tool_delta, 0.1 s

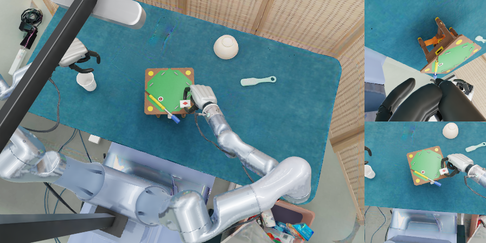R 13 1011 385, -76 64 -5, -7 0 100, 24, tips -21 91 116, -41 110 144, -39 76 93, -50 75 74, -64 75 60. L -315 955 509, 64 73 -23, 67 -38 64, 26, tips 11 94 120, 34 114 148, 30 72 85, 43 78 70, 57 75 56. Camera 1224, 0 95 30, 100 0 0

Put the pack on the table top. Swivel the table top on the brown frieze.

R514529516499500501476t500500500i500500500 L523493472500501501506t500500499i500500500r500500500
